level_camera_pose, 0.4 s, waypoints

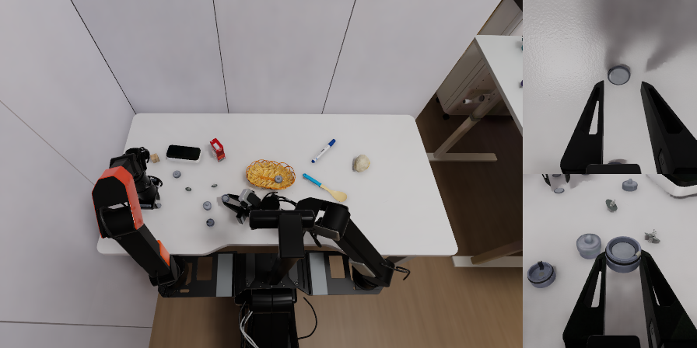R -109 882 397, -89 15 43, 43 0 90, 25. L -358 910 398, 1 100 1, 2 -1 100, 30. Camera 937, 1 87 49, 100 -1 0
R473721349411515543543500590025 L411727349501600501502499600030

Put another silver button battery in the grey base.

R473721349411515543543500590000 L411732349501600499502501600029
